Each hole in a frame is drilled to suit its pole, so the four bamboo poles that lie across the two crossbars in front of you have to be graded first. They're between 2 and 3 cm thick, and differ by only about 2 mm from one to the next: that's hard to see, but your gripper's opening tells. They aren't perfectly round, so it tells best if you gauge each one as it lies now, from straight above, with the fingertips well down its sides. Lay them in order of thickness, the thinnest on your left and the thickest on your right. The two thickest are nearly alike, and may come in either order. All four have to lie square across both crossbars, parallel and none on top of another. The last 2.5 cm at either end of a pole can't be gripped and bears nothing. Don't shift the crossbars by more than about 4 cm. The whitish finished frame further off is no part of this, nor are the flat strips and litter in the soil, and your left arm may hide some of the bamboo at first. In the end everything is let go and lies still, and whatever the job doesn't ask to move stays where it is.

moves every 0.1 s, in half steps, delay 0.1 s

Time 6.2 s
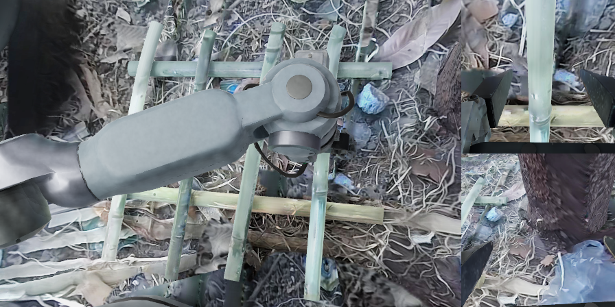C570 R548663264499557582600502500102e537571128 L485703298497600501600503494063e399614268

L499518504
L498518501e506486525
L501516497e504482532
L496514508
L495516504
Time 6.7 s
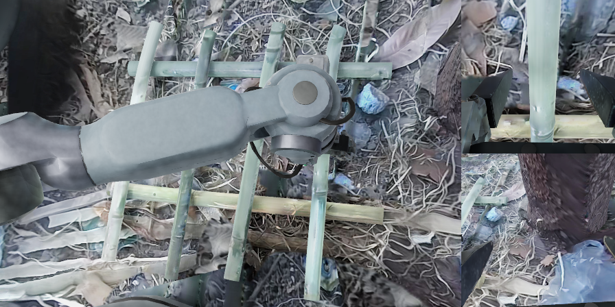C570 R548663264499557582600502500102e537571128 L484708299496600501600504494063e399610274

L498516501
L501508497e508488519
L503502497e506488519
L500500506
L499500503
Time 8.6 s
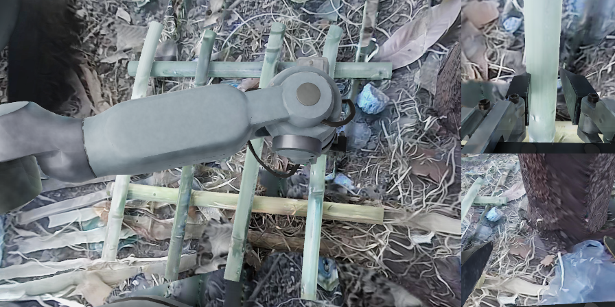C570 R548663264499557582600502500102e537571128 L484710299495600501600505494026e399609276

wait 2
L502498499500500500537
L502496499500500500537
L490462503500500500532
L481428506500500500513e462476533
L451420519501508497500e428464545
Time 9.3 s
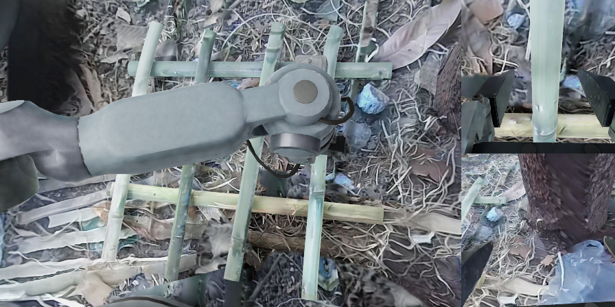C570 R548663264499557582600502500102e537571128 L482703299495600500600505495062e396607278

L420428527502518499500
L440462514503512501500
L488486502
L503496495
hold
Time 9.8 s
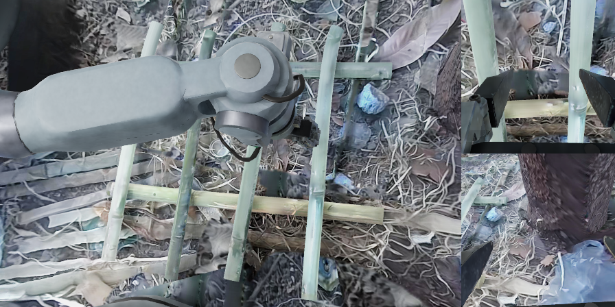C570 R548663264499557582600502500102e537571128 L472694302495600502599505487062e384602283

hold
hold
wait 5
L470504505
L441508512
L447510512
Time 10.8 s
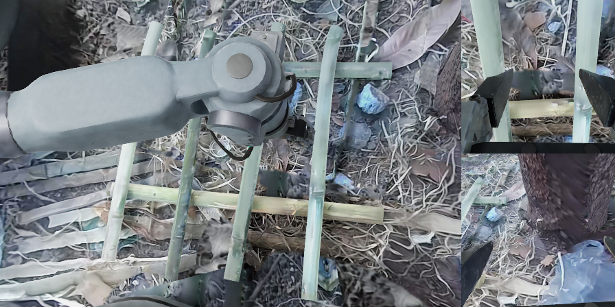C570 R548663264499557582600502500102e537571128 L466695304495600502599505487062e380601283

L455514510e460476512
L451520511e458472513
L454516514
L481522506
L492532502
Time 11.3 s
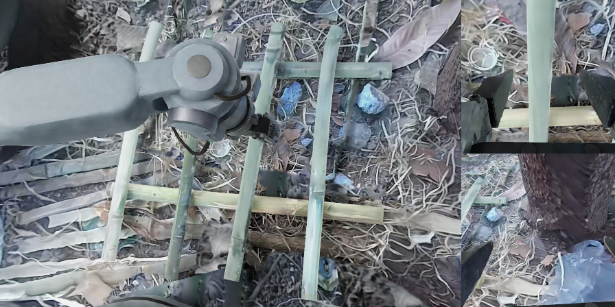C570 R548663264499557582600502500102e537571128 L456699306496600502599504487062e371597284

L484538501
L487526500e500494506
L496520499e505494509
L497518505
L499518504
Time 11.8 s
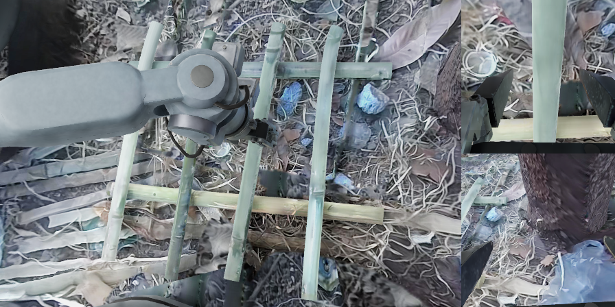C570 R548663264499557582600502500102e537571128 L454706306495600502599505487062e372597285

L503516501
L502516499
L501518497
L501518497
L501512497
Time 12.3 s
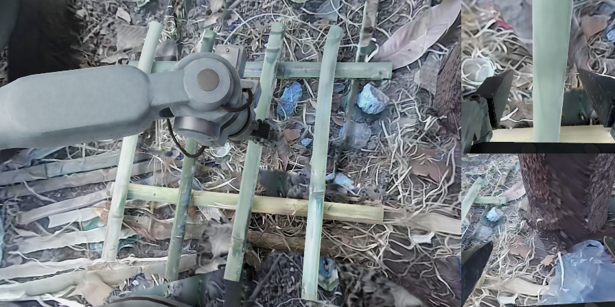C570 R548663264499557582600502500102e537571128 L454709306495600502599505487062e373598284

L501504497
hold
hold
L502502499499502498460
L502502499499502498460
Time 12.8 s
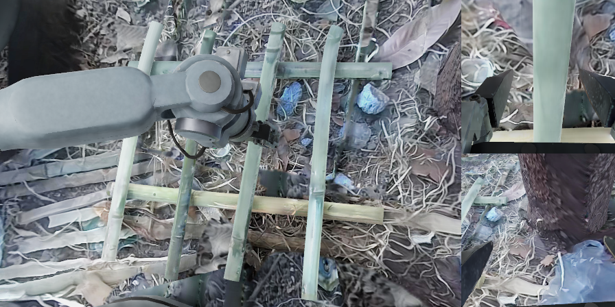C570 R548663264499557582600502500102e537571128 L454710306496600502599505487056e373598284

L498500501500500500460
L498500501501500502468
L498500501500500500474
L500500500500500500474
L500500500500500500474
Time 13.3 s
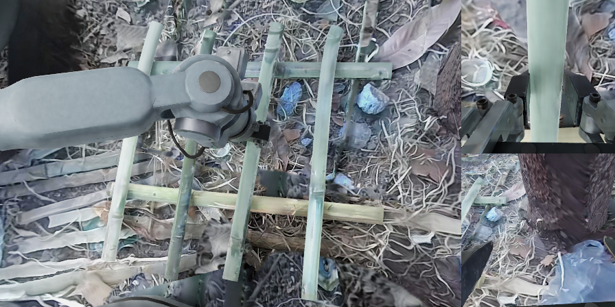C570 R548663264499557582600502500102e537571128 L454710306496600502599504486028e373599284

L500500500500490500490
L500500500500482500490
L502502499500488500490
hold
hold
hold
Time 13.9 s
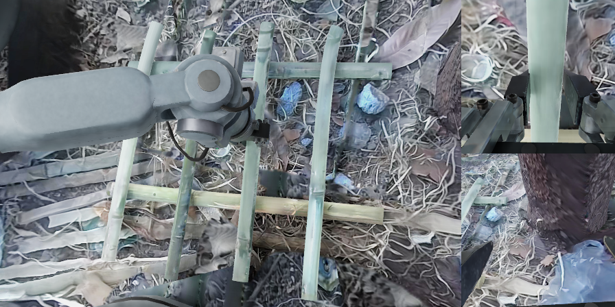C570 R548663264499557582600502500102e537571128 L454710306495600501600505494028e372599283

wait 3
L500500500498500501536
L499498498498500501536
L490462501500500500530
L480426504502500499511
L451416511503504497500
L423424507501508497500
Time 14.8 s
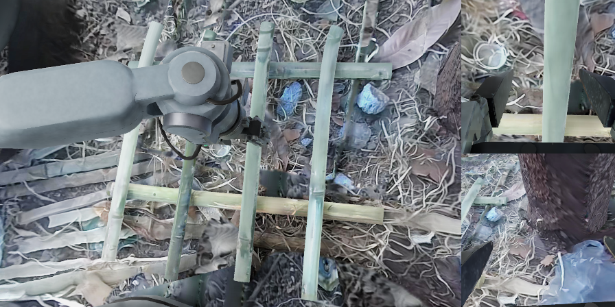C570 R548663264499557582600502500102e537571128 L448700306496600501600504494061e367596284

L443456505
L490480503
L508492500
L503496503
L503496503
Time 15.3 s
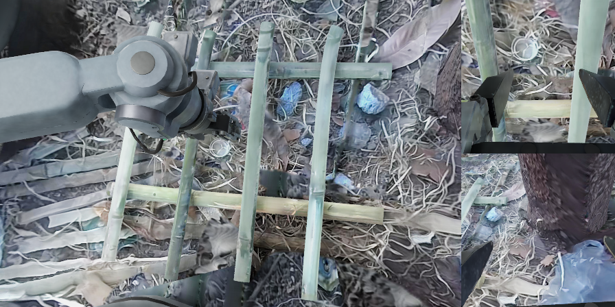C570 R548663264499557582600502500102e537571128 L441695306495600501600505492061e357590283

L503496503
L503496503
L503496503
L503496501
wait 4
L470502503
L440508502
L440510502
L446518496
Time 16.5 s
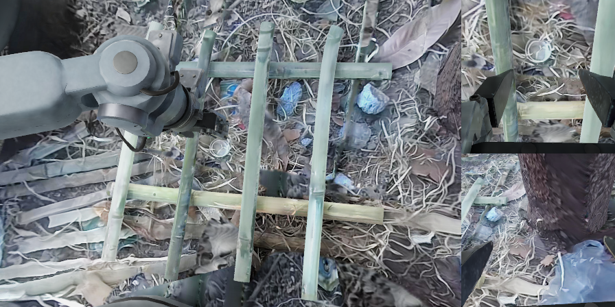C570 R548663264499557582600502500102e537571128 L434695307495600501600505492061e353588282

L444522496
L450520494
L471528494
L482538497
L478540496
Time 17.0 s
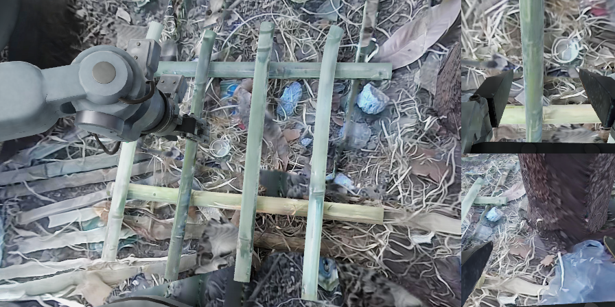C570 R548663264499557582600502500102e537571128 L425701307496600502600504491061e347586279

L486526496
L491522497
L494522495
L494522495
L496520495
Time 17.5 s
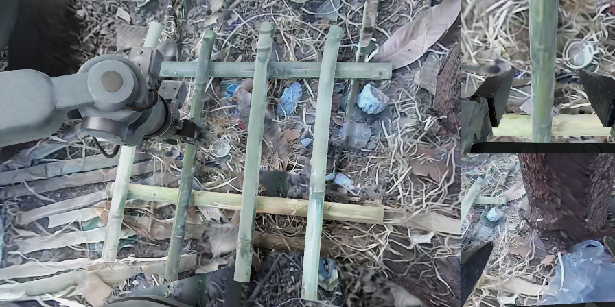C570 R548663264499557582600502500102e537571128 L424705307496600501600504491061e348588279

L497520497
L496520495
L495520497
L494512495
L494506495
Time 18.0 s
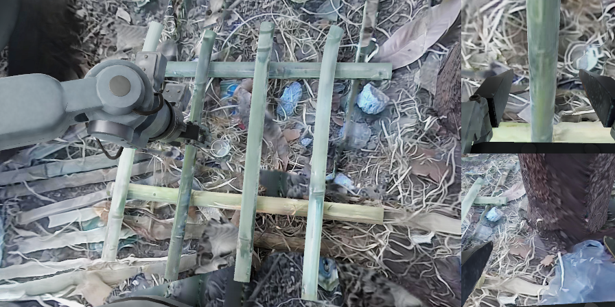C570 R548663264499557582600502500102e537571128 L424709307496600501600504491061e349589278

L495504497
L495504497
L495504497
L495504497
L495504497
L497504497
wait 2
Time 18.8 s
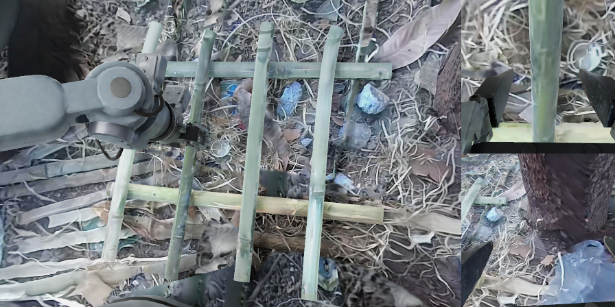C570 R548663264499557582600502500102e537571128 L423710307495600501600505491061e349589278

hold
hold
L500500500500500500460
L500500500500500500460
L500500500500500500460
L500500500500500500469
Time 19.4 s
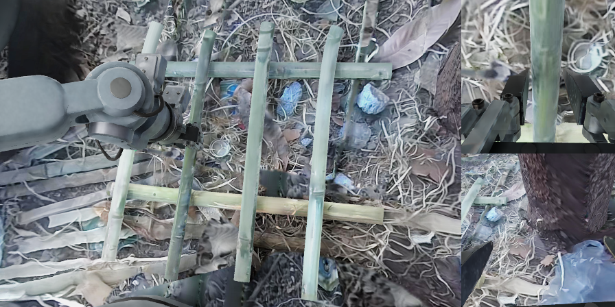C570 R548663264499557582600502500102e537571128 L423710307495600501600505491024e349589278

L500500500500500500477
L500500500500500500477
L500500500500500500477
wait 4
L500498500500500500539
L500496500500500500539
L490462503500500500533
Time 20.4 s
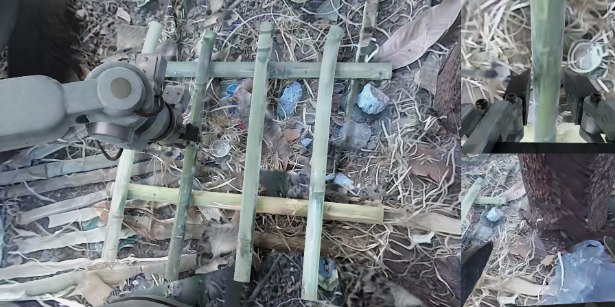C570 R548663264499557582600502500102e537571128 L423710307495600501599505491048e347587278

L481428506500500500514
L451418524
L427424527501504497500
L445456519
L490482509
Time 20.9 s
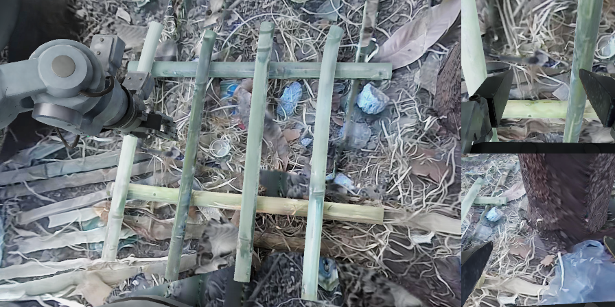C570 R548663264499557582600502500102e537571128 L410695310494600501599506490061e338578276

L510496499
L504498501
L504498501
L503498501
L503498501
L503498501
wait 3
L473502508
L444506515
L436508516
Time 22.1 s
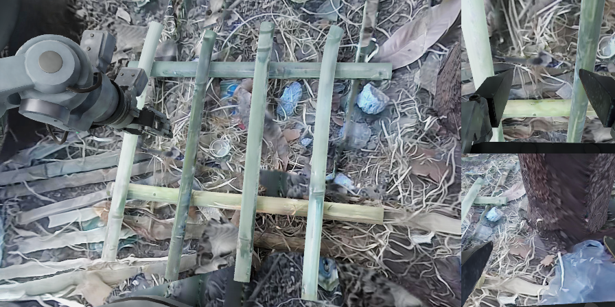C570 R548663264499557582600502500102e537571128 L407694312496600501599504489062e335576275

L439516513
L438522511
L444520509
L463530503
L477538501e507498510
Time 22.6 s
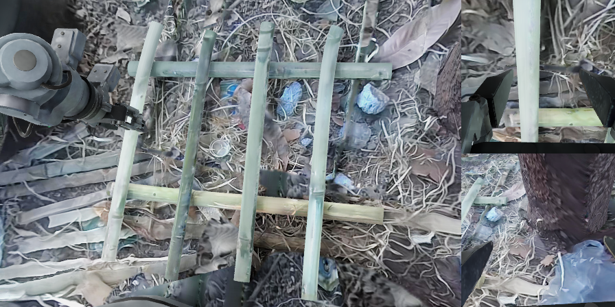C570 R548663264499557582600502500102e537571128 L396698315496600502599504490062e331572273

L479538498e509498514
L484522503
L491520505
L494522502
L496520499
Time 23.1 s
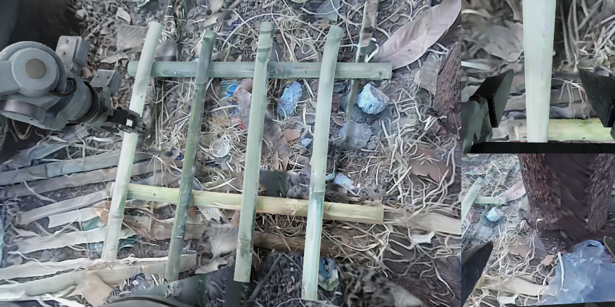C570 R548663264499557582600502500102e537571128 L393705315496600501599504490062e333572275

L495520497
L495518497e508498512
L494518495e509496514
L494516502
L497510503
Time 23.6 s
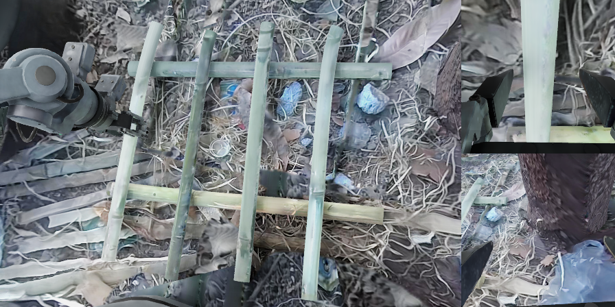C570 R548663264499557582600502500102e537571128 L393709314496600501599504490062e335573277

L494506502
L496502501
L496502501
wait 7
L499500498500500500460
L499500498500500500460
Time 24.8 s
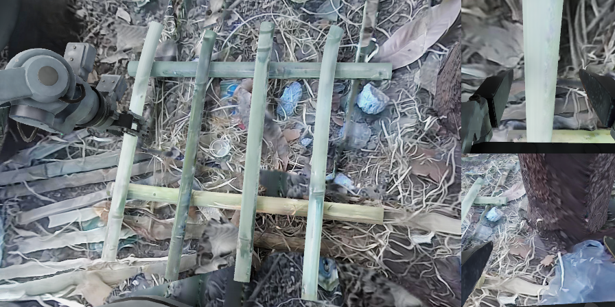C570 R548663264499557582600502500102e537571128 L393710315495600501599505490051e335574277

L499500498500500500460
L499500498500500500468
L499500498500500500472
L499500498500500500472
L499500498500500500472
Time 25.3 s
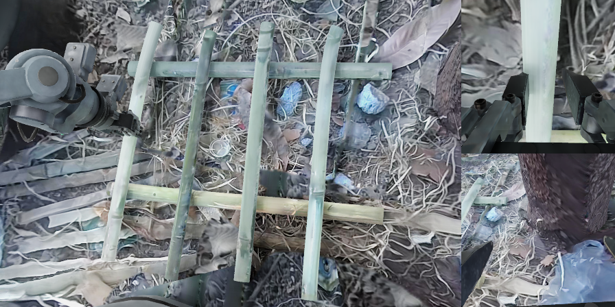C570 R548663264499557582600502500102e537571128 L393710315495600501599505490029e335574277

L500500500500496500490
L500500500500492500490
L500500500500494500490
hold
hold
hold
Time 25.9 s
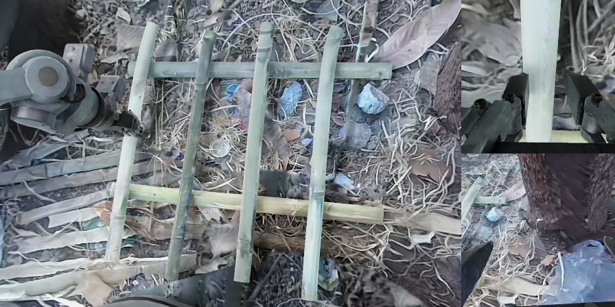C570 R548663264499557582600502500102e537571128 L392710315495600501600505493029e335573277

L503484501
L504468501
L516444504
L529428506
L563426501
L590432499
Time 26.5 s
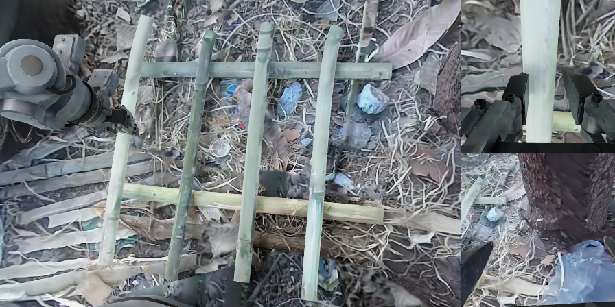C570 R548663264499557582600502500102e537571128 L396697313493600500600507495029e333570276

L570460502
L531484505
L499498504
L499498504
L501498504
L501498504
L501498504
L499498504
L501498504
L501498504
L501498504
L501498504
L501498504
hold
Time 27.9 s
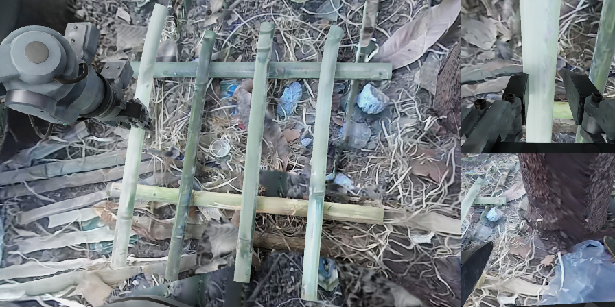C570 R548663264499557582600502500102e537571128 L405692313495600501600505494029e335571279

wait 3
L529500497
L559502494
L573502492
L569502493
L568502496
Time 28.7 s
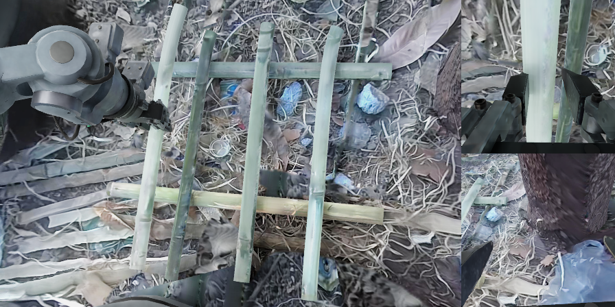C570 R548663264499557582600502500102e537571128 L417693312495600501600505493029e342576283

L570500495
L566500496
L570502495
L568502496
L568502496e549534508
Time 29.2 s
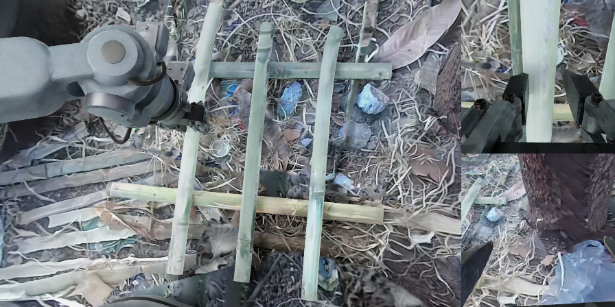C570 R548663264499557582600502500102e537571128 L433693310495600501600505493029e353582287

L568502498e552534507
L569504491
L566504490
L567504492
L555502496
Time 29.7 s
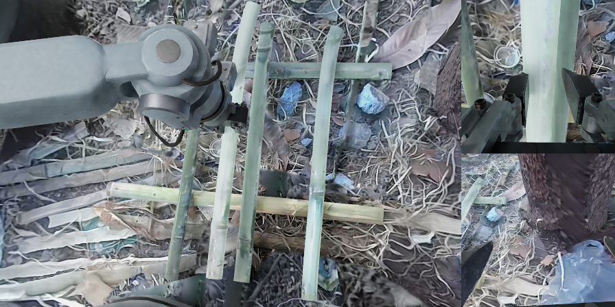C570 R548663264499557582600502500102e537571128 L452694308495600501600505493029e367590290

L556506497
L562510498
L547506496
L535520498
L537532499e546506507
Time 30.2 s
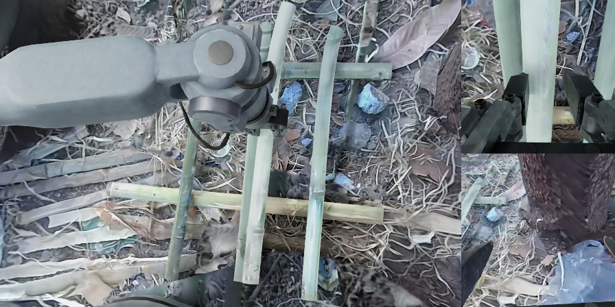C570 R548663264499557582600502500102e537571128 L464696308495600501600505493029e379594291

L531524492e536500508
L511528501
L504534505
L503536497
L500526494
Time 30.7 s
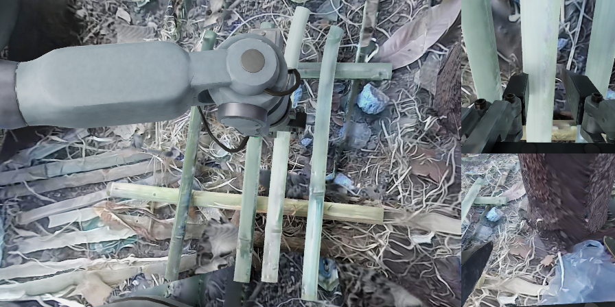C570 R548663264499557582600502500102e537571128 L469703307496600501600505493029e386595291

L501520496
L501518497
L499520496
L498520494
L500518494
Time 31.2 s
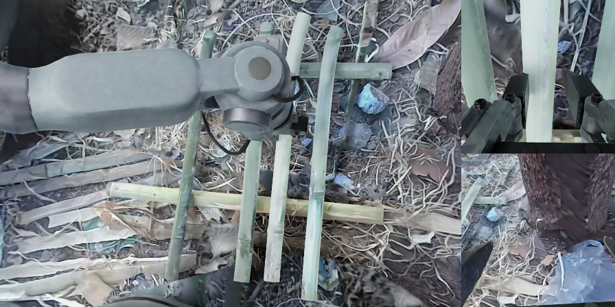C570 R548663264499557582600502500102e537571128 L469707307495600501600505494029e388596290

L500518494
L501514496
L501508496
L499504496
L499504496
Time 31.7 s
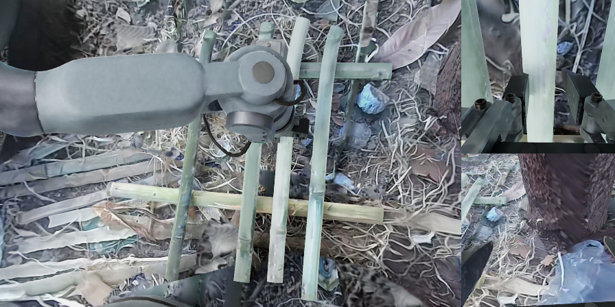C570 R548663264499557582600502500102e537571128 L469710307495600501600505494029e388597290

L501504496
L499504496
L499504496
L499504496
L499504496
L499504496
L499502496
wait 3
L499500498500500500534
L499498498500500500534
L503460497500500500529
L507422496500500500511
L541418490
L562434479
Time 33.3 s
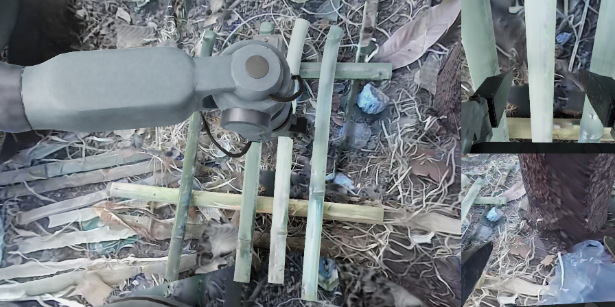C570 R548663264499557582600502500102e537571128 L471699305494600501600506494062e387595291

L544466480
L518486497
L499498504
L499498504
L499498504
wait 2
